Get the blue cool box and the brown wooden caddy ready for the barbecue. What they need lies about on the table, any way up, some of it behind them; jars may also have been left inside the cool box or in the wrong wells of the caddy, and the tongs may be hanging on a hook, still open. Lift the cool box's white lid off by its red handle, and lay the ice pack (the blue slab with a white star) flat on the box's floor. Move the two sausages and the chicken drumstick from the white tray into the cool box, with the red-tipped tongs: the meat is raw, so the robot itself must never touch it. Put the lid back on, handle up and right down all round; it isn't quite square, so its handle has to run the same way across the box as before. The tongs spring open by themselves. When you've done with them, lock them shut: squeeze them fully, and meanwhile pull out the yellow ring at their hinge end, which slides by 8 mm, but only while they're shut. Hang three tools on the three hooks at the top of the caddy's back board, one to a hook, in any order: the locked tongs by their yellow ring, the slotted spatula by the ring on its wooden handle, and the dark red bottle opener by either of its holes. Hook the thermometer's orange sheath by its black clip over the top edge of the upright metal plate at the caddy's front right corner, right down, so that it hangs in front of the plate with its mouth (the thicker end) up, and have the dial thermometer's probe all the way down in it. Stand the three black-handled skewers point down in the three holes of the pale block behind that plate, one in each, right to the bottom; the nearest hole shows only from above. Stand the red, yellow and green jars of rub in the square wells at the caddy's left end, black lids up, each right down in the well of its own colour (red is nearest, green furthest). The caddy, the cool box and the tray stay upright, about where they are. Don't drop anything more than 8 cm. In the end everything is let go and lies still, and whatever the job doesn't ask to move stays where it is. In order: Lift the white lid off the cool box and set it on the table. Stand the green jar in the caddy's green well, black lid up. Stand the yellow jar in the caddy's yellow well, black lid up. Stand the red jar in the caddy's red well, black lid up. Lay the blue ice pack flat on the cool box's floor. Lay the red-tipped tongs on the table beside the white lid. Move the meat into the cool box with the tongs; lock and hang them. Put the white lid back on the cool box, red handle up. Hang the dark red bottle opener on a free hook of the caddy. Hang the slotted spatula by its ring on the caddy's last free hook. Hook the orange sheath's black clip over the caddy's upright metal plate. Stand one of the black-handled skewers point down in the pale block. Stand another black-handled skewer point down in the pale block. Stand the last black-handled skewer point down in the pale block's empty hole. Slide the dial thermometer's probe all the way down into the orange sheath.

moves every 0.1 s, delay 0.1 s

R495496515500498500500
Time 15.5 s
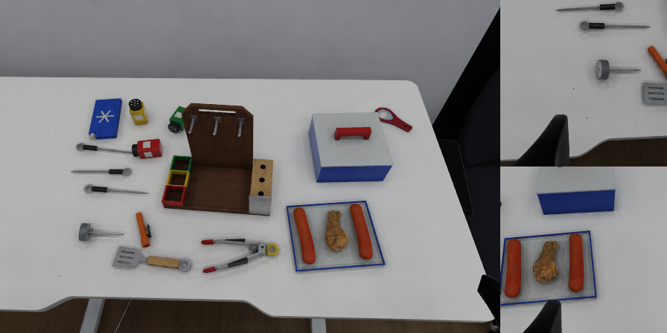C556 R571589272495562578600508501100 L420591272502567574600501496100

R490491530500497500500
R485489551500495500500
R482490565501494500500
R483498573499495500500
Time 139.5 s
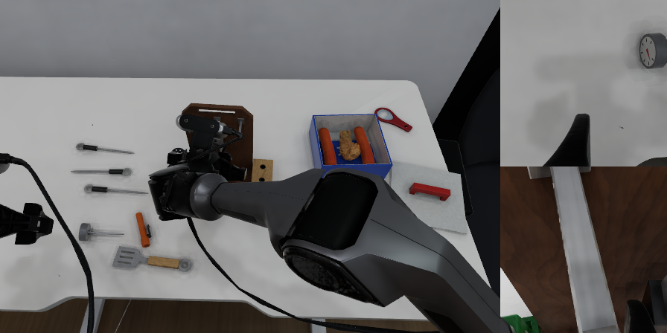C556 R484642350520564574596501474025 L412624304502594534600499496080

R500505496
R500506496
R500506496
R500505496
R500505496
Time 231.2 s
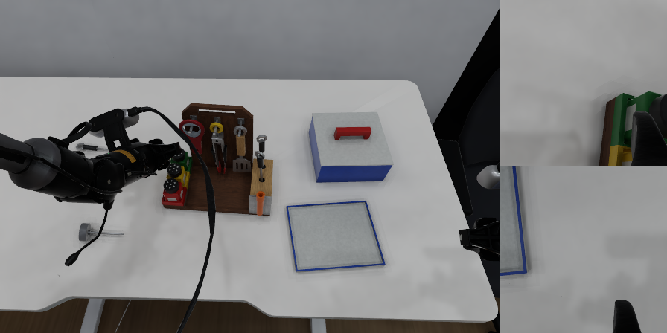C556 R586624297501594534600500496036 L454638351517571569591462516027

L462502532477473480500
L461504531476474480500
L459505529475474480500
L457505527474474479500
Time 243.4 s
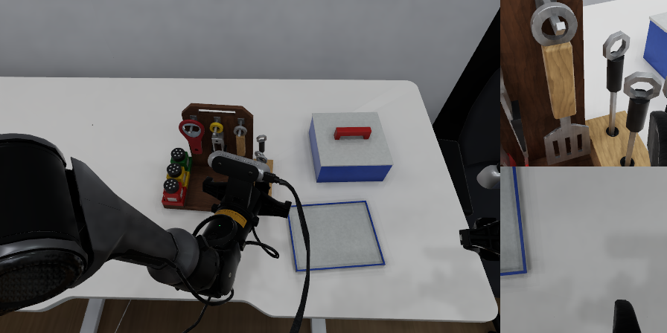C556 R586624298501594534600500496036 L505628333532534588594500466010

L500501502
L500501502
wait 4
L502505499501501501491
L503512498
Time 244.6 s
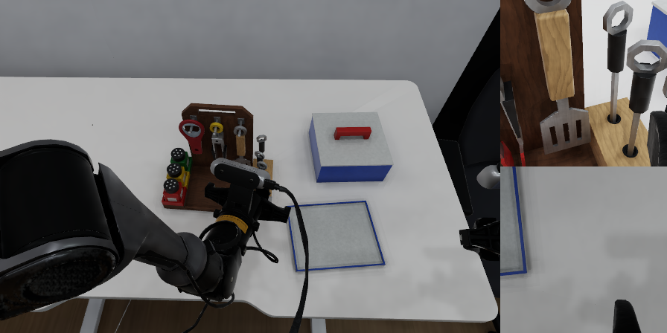C556 R586624298501594534600500496036 L505634333532534588594500465010

L500501500500500500517
L500501500500500500517
L500501500500500500513
hold
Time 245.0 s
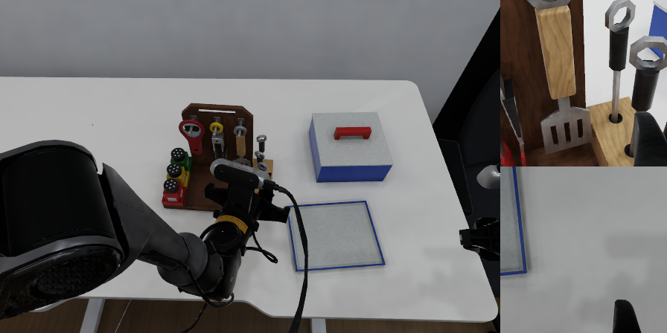C556 R586624298501594534600500496036 L505634334532534588594500466025

hold
hold
hold
hold
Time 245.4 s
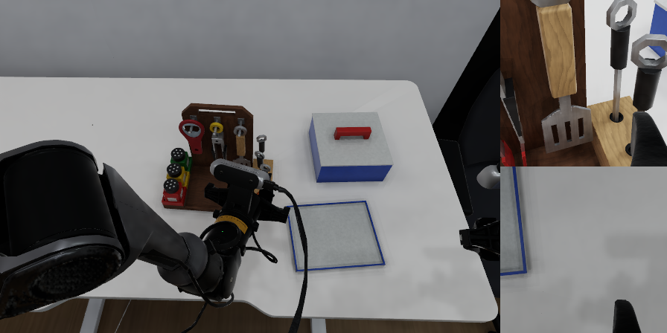C556 R586624298501594534600500496036 L505634334532534588594500466026

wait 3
L498496489
L496493478
L504476471496502494500
L512459470492503487500
L526445481488505479500
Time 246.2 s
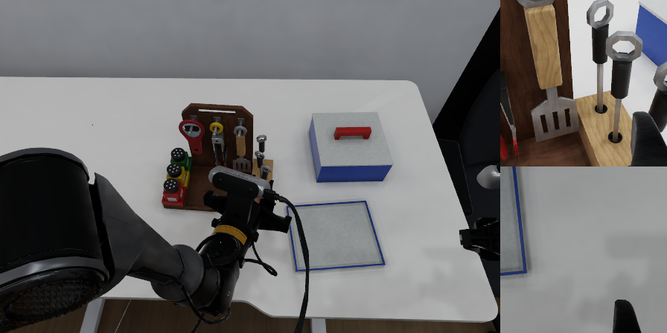C556 R586624298501594534600500496036 L506630327535534587593497463026

L536441490484508475500
L534437501481509473500
L530432508479510472500
L500447525474504476500
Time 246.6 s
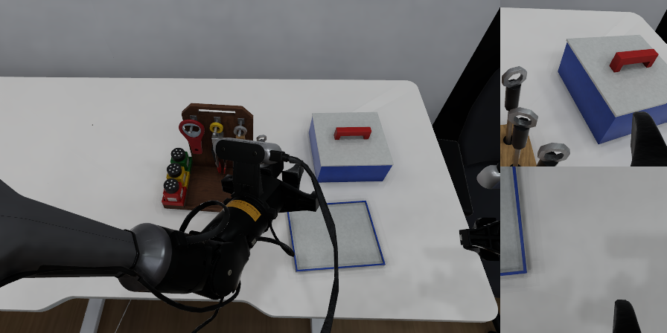C556 R586624298501594534600500496036 L517609325551536578585464461026

L474463537470498480500
L449488540469492487500
L438504538469489491500
L431515530471486494500
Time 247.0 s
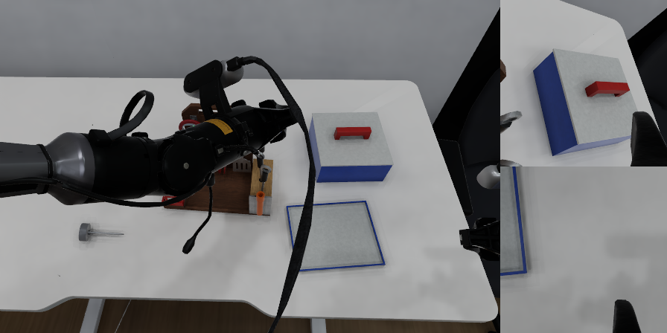C556 R586624298501594534600500496036 L508598339556547568575436482026

L429520523472485495500
L427521515473484496529
L427522510473483496529
L426523502473481496515
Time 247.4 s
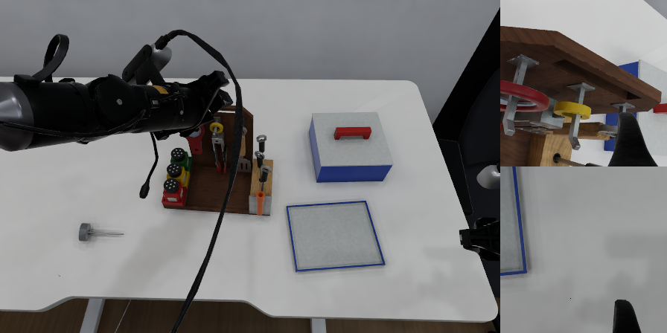C556 R586624298501594534600500496036 L484606349546565560572433519047

L425524496474480496500
L426525488474479496500
L426527481474478496500
L429531472473478496500
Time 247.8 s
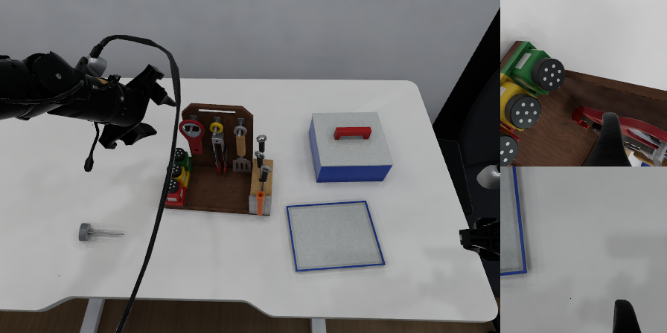C556 R586624298501594534600500496036 L458614350534580550560441554055

L431534464472477496500
L437536456471477495500
L441538450470476494500
L449541442469476493500
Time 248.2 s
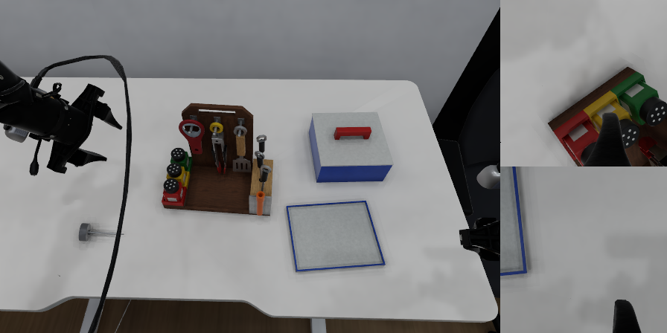C556 R586624298501594534600500496036 L434623342525591534538458583055

L455543437469475492500
L465540435470476492500
L472537436472477491500
L489534452480485493500
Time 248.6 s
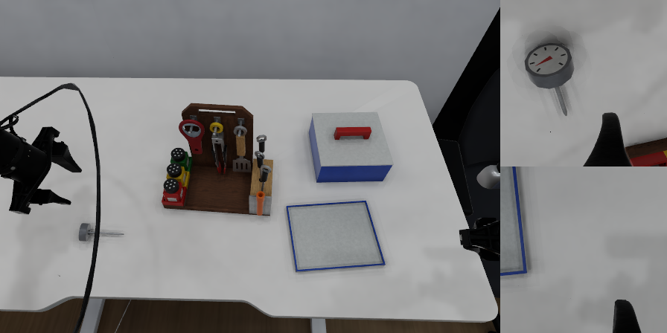C556 R586624298501594534600500496036 L417636326524596513509485598055

L501531467487492495500
L507520482493497497500
L506510491496498498500
L505504494498499498500
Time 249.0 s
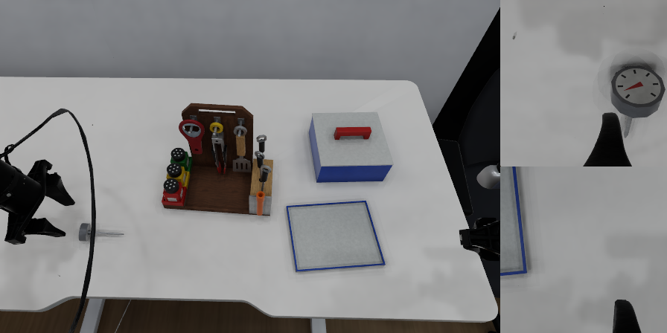C556 R586624298501594534600500496036 L415644316526596502499498600055

L505502494498500498500
L506502493498500497500
L506502493497500497500
L505502493498500498500
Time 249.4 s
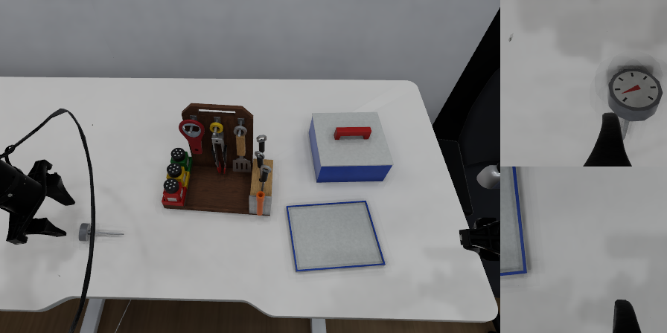C556 R586624298501594534600500496036 L415645316527596503497498600055

L503501495
L502500496
L501499498
hold
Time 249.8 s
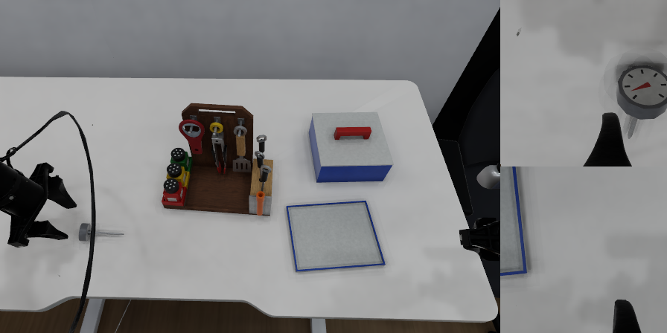C556 R586624298501594534600500496036 L416645315527596502497499600055

hold
hold
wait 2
L504512500
L508524500
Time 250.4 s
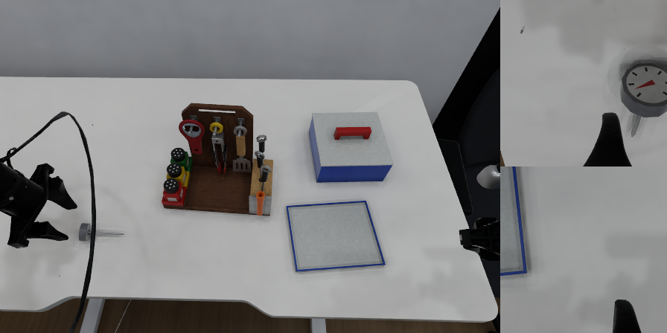C556 R586624298501594534600500496036 L416646315528596501498500600055

L509530501
L508531503
L506525504
L505520504
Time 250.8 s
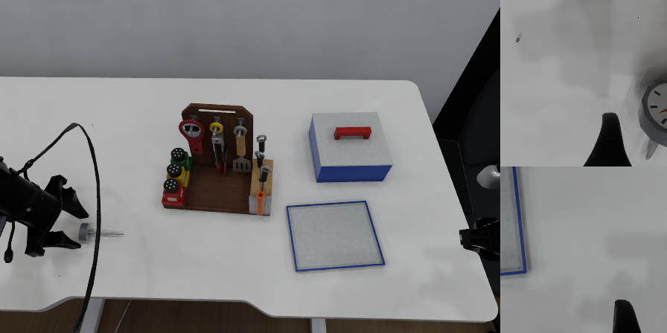C556 R586624298501594534600500496036 L419654314529596500497501600055

L503512503
L501506503
L500503502
L500503502
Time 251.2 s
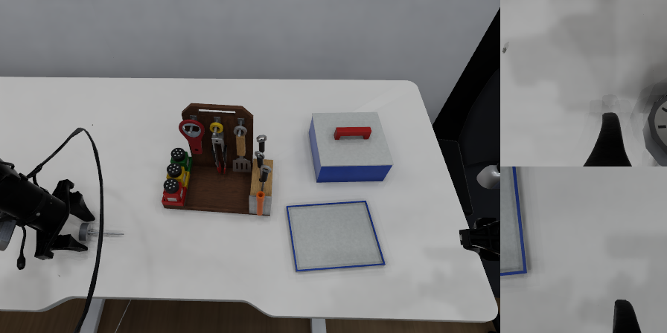C556 R586624298501594534600500496036 L420657314529596501497500600055

L500503502
L500503502
L500502501500500501460
L500501501500500501460
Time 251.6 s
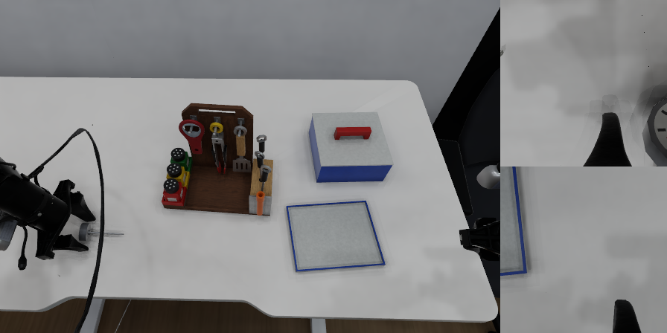C556 R586624298501594534600500496036 L420658314528596501497500600047

L500500501500500501460
L499500500500500501467
L499500500500500500467
L499500500500500500467
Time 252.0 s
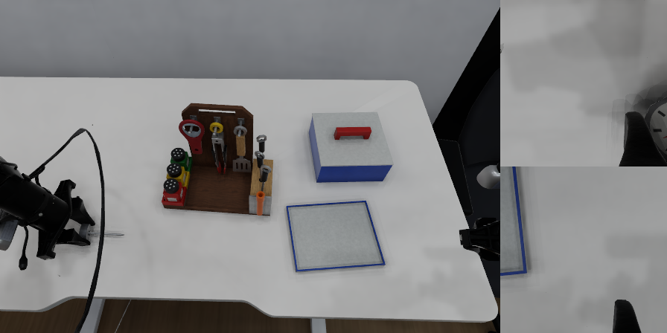C556 R586624298501594534600500496036 L420658314528596501497500600033

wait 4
L500489500
L500478500
L504467502503506503490
L509460503507513504490
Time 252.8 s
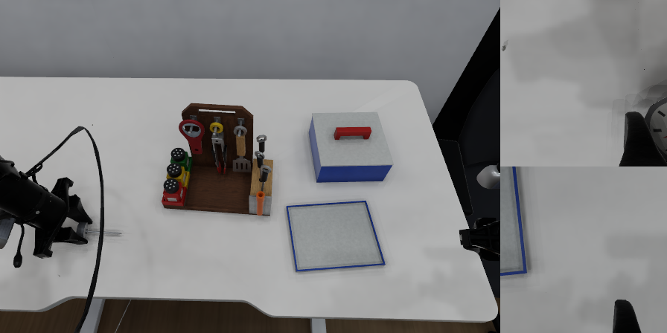C556 R586624298501594534600500496036 L420655315527596501498499600033

L516468505512522507490
L520479504514528509490
L523487505516532511490
L522489508519533512490
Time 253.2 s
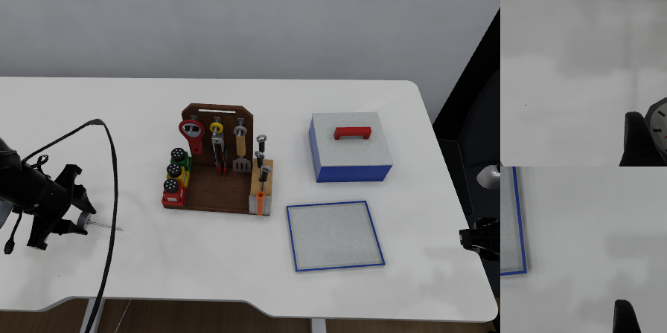C556 R586624298501594534600500496036 L425646315521598507523489597033

L522488510521533511490
L524487510521533511490
L526485512521533510490
L528484514522533510490
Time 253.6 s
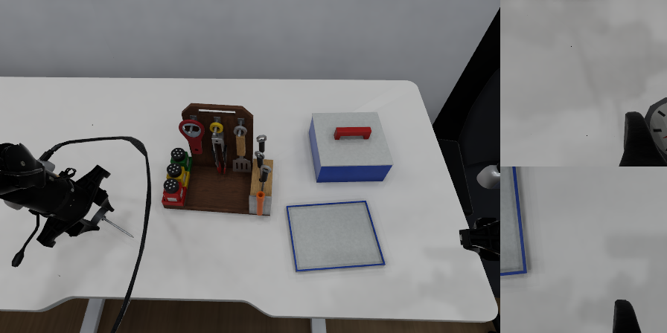C556 R586624298501594534600500496036 L433644317515597521559474577033

L531482515522534510490
L534480516523534509490
L538477517523533509490
L541476518524533508490
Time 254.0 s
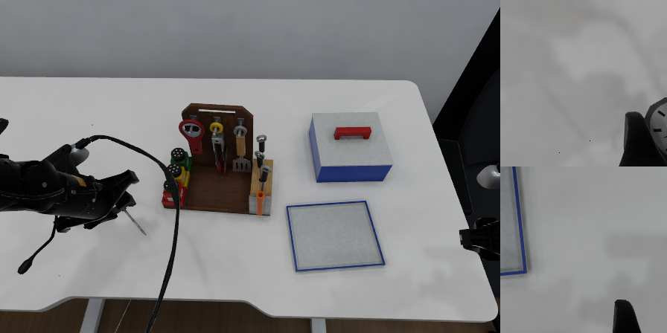C556 R586624298501594534600500496036 L444639321517591537585468542033

L546473518524532507490
L550471517525532507490
L555468516526532507490
L558465517527531505490
